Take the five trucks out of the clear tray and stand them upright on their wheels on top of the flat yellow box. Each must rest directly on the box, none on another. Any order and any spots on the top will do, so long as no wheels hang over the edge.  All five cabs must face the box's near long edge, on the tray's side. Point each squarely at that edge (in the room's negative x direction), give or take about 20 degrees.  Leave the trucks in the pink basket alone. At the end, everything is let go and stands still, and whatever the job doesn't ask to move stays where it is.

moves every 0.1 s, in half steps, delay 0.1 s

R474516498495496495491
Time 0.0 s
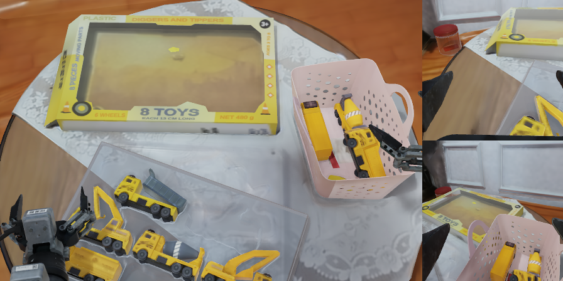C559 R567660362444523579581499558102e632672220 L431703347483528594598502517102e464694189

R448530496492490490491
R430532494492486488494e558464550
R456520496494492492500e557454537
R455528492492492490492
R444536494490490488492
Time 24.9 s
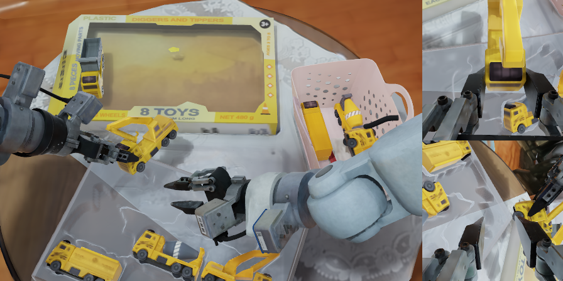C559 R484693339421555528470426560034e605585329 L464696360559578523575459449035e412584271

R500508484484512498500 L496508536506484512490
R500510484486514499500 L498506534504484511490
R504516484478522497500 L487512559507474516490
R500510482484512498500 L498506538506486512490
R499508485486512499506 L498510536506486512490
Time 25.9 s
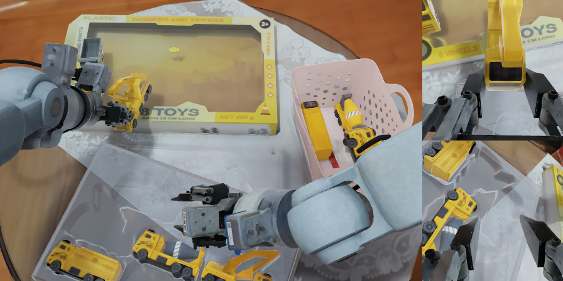C559 R486699333434568531490452587044e605593330 L458702385524584549597485479035e419584278

R499506487486512499500 L499510541506486512490e516524522
R503512486480518498500 L480514561507476516490e522536532
R501510486486514499500 L497512551506482510490
R500510490486514497506 L498516553505490507490
R501514486482516496506e482500506 L489522559505490507490
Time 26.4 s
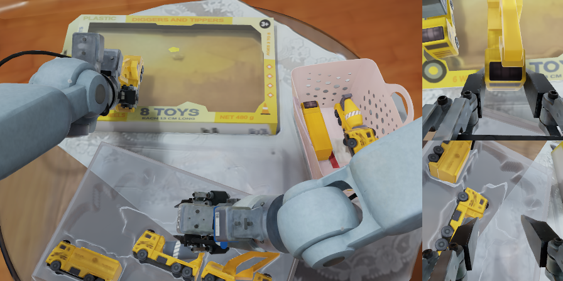C559 R486702330439574529502465594047e605597332 L457705397507583556600496493035e426591286

R498510489484514498500e483498504 L491522559505490507490
R500508492484514498505 L492524545501494504490e514554522
R501508494486516497500 L493526533e503552513
R500508492488514497500 L494526525
R500506492490508498500 L494518519
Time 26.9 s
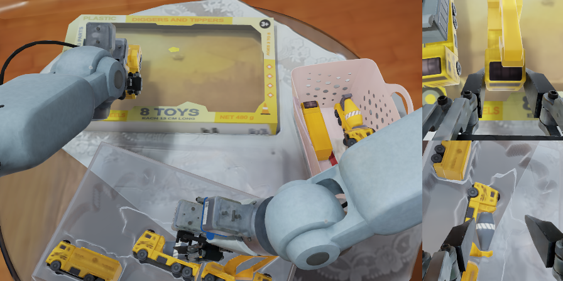C559 R487705327445580526515479597054e602598333 L456711408501582557600500498035e431601292

R500508492486512499500 L500506510
R502512490484516498500 L495500505
R500512492484516498500e485498505 L496500501e489512495
R500510492484516498506e485496505 Le487512493
R501510494486514497506
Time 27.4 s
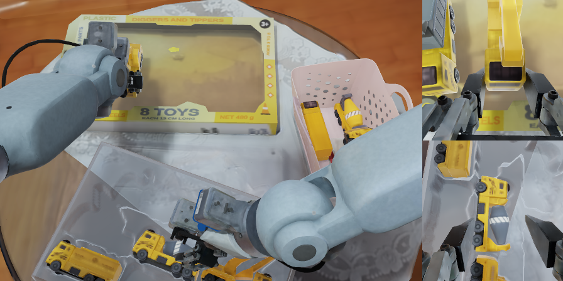C559 R487707324450584521527493596055e600599333 L457713410501582557600500498035e432604293

R501510494486514497500
R499506494490510498500
hold
hold
hold
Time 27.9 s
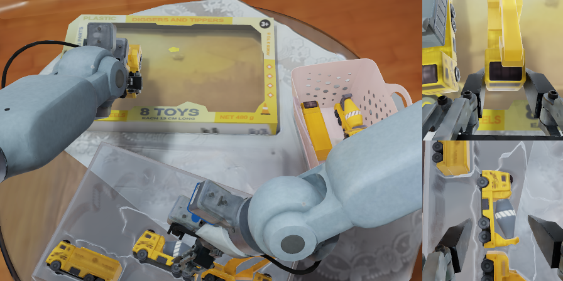C559 R488709322453586518535500594060e598600334 L456713410501582557600500498035e431605293

hold
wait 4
R480522508 L500502500500500500522
R460542516 L500504500500500500522
R469534509 L500504500500500500519
R473532510 L500502502502500500505
